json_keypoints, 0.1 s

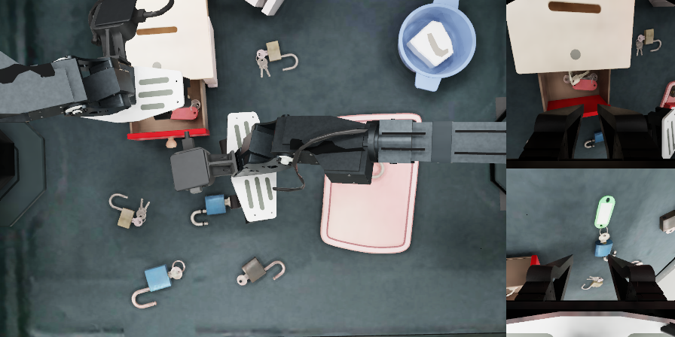R -38 51 61, -26 36 -89, -96 -17 21, 46. L 73 146 127, 1 -27 -96, 4 -96 27, 16. Camera -2 16 869, -2 0 -100, -1 -100 0
{"right": {"points": [-6.1, 7.4, 168.2, -5.6, 56.9, 54.0, -69.5, 45.5, 68.1]}, "left": {"points": [71.9, 178.6, 242.4, 73.9, 128.9, 131.7, 72.3, 163.8, 121.9]}}

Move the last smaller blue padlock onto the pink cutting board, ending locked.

{"right": {"points": [-6.5, 9.8, 176.0, -6.0, 61.7, 62.8, -70.1, 49.9, 76.8]}, "left": {"points": [72.1, 178.1, 245.4, 74.4, 127.4, 135.2, 72.7, 162.0, 125.1]}}
